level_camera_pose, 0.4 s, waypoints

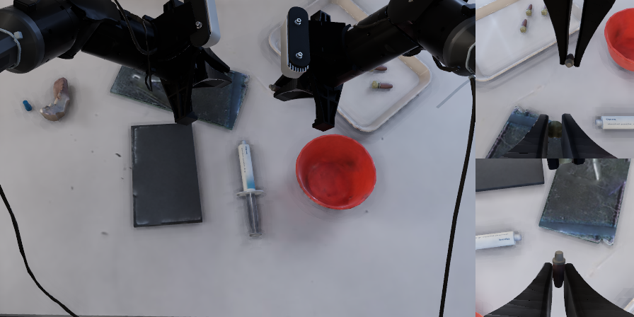R 103 609 377, -55 83 6, 3 -5 100, 8. L 12 585 381, 71 68 16, 13 9 -99, 10. Camera 704, 6 91 40, 100 -6 0
R526652344445583506503495600008 L503646345571568516513509401010

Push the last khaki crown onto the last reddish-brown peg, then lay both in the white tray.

R529649348440579510507493600000 L513642346578560518509517402004
